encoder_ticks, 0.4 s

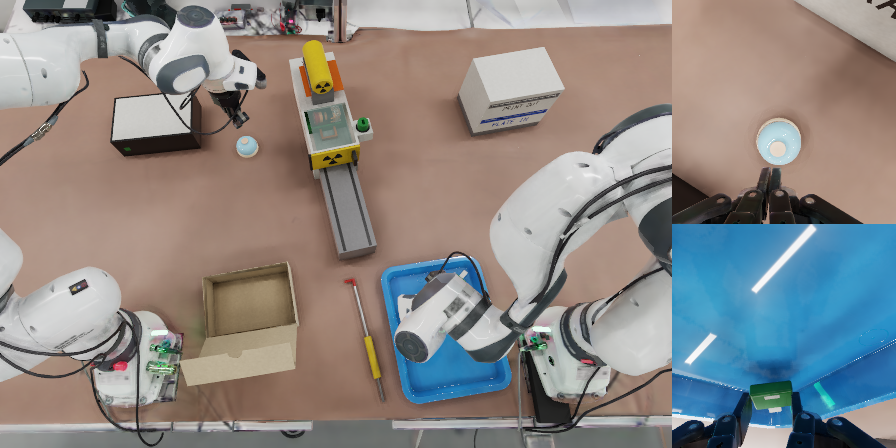R joints 28 24 53 -150 -59 110 0, 137 -286 35, 51 -51 -69, 70 71 0, 33. L joints 33 41 -63 -111 46 123 -4, 561 296 129, 0 0 -100, -74 -67 0, 0. Camera -86 18 1053, 35 1 -94, -1 -100 -1
2368,2324,2648,338,1382,3304,2051,33,2427,2517,1327,788,2571,3445,2006,0

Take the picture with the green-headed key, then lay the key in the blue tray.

2387,2348,2624,345,1362,3306,2066,0,2427,2517,1327,788,2571,3445,2006,0
